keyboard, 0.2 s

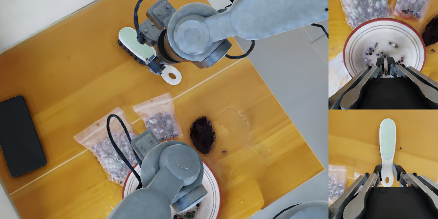R -13 1107 429, -19 97 18, 69 0 72, 31. L 8 1121 149, 0 100 1, 83 0 56, 7. Camera 1139, 0 96 28, 100 0 0

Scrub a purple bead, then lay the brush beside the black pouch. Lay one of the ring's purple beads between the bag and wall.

R> x31 L> x6
